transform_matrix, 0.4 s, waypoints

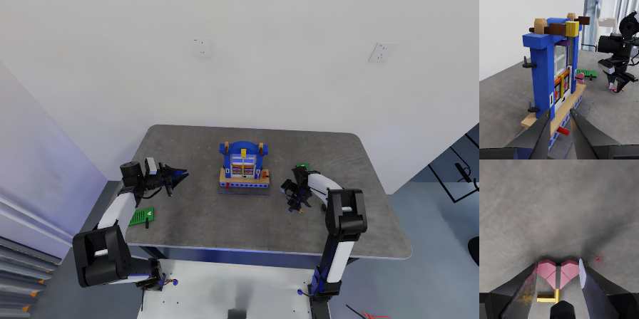R 349 -264 13, 0 -1 -100, 77 -63 1, 37. L 343 230 243, 48 -86 -14, -87 -49 2, 17. Camera -105 -5 890, 64 3 -77, 5 -100 1
right matrix: 0.633 0.774 0.004 0.349 0.774 -0.633 -0.005 -0.264 -0.002 0.006 -1.000 0.013; gripper: 0.037
left matrix: 0.089 -0.870 0.485 0.343 -0.114 -0.493 -0.863 0.230 0.989 0.021 -0.143 0.243; gripper: 0.017

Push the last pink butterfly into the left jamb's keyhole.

right matrix: 0.541 0.841 0.013 0.345 0.841 -0.541 0.009 -0.249 0.015 0.006 -1.000 0.047; gripper: 0.000
left matrix: -0.124 -0.844 0.521 0.335 -0.274 -0.476 -0.836 0.186 0.954 -0.247 -0.172 0.228; gripper: 0.024
